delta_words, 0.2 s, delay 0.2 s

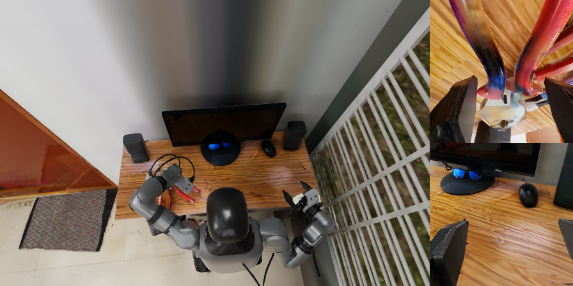R 309 947 289, -45 26 85, 89 2 46, 80. L -197 1033 347, -18 98 12, -55 0 -83, 57. Camera 1098, -1 89 46, 100 1 0

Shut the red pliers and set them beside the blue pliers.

R right 0 L left 58 up 4 away 2 tipaway 1 cw 13 tipleft 3 close 40
